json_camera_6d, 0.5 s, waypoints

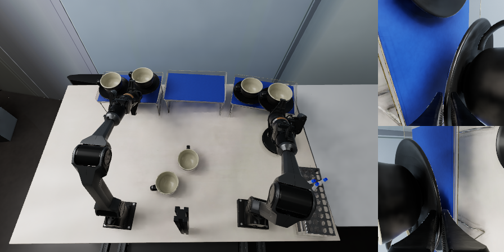R 373 -57 906, 24 -38 89, -16 89 43, 5. L -246 -158 1014, 16 -42 89, 7 -90 -44, 6. Camera 986, 0 -50 -86
{"right": {"position": [0.373, -0.057, 0.906], "rotation": [0.956, 0.250, -0.152, -0.165, 0.889, 0.428], "gripper": 0.005}, "left": {"position": [-0.246, -0.158, 1.014], "rotation": [-0.985, -0.132, 0.109, 0.072, -0.896, -0.438], "gripper": 0.006}}

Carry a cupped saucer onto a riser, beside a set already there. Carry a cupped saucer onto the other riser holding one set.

{"right": {"position": [0.420, -0.107, 0.953], "rotation": [0.938, 0.299, -0.175, -0.194, 0.871, 0.451], "gripper": 0.000}, "left": {"position": [-0.249, -0.160, 1.048], "rotation": [-0.987, -0.120, 0.104, 0.062, -0.894, -0.443], "gripper": 0.000}}
